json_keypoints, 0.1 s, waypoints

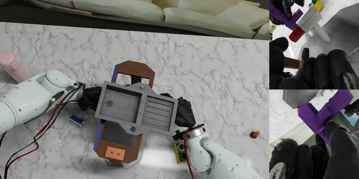R 472 -91 142, 13 99 0, -99 13 0, 21, tips 18 -134 185, 13 -161 183, -10 -138 116, 10 -132 107, 20 -121 92. L 473 56 122, 3 -100 9, 3 -9 -100, 44, tips -11 128 195, -7 182 199, -10 135 108, 3 134 100, 19 124 93. Camera 168 -31 1122, 34 3 -94, 8 -100 0
{"right": {"points": [456.3, -209.8, 141.6, 492.2, -93.5, 141.7, 451.8, -88.2, 141.8], "thumb": [17.8, -134.1, 185.4], "index": [12.5, -161.4, 183.3], "middle": [-10.3, -138.0, 115.9], "ring": [10.5, -132.5, 107.2], "little": [20.1, -121.2, 92.2]}, "left": {"points": [468.9, 175.5, 111.0, 473.7, 53.2, 90.2, 471.6, 59.0, 153.9], "thumb": [-10.9, 127.7, 194.6], "index": [-6.7, 182.2, 199.3], "middle": [-9.7, 134.7, 108.2], "ring": [3.0, 134.0, 100.4], "little": [19.4, 123.8, 92.5]}}

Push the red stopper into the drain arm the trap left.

{"right": {"points": [456.1, -209.9, 141.6, 482.0, -92.3, 141.6, 462.2, -89.6, 141.8], "thumb": [17.7, -134.2, 185.4], "index": [12.5, -161.5, 183.4], "ring": [10.4, -132.5, 107.1]}, "left": {"points": [471.9, 165.6, 105.1, 474.1, 43.1, 86.0, 475.6, 49.3, 148.1], "thumb": [-10.9, 127.6, 194.6], "index": [-6.2, 181.6, 199.2]}}
